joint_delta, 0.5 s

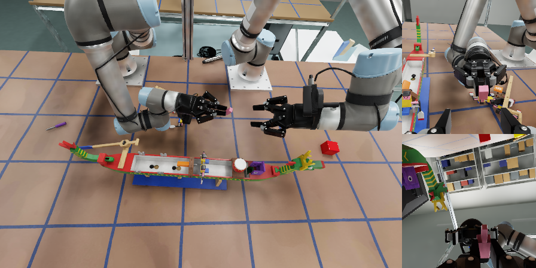R joints 108 -41 112 -264 -35 -161, 444 137 229, 29 95 12, -95 26 17, 15. L joints -68 -108 -93 -124 46 145, 492 226 268, -28 -87 -41, -96 24 14, 57. Camera 816 17 706, -50 7 -86, 2 100 6

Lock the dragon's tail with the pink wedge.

R500500500500500500485 L486516461493490509501
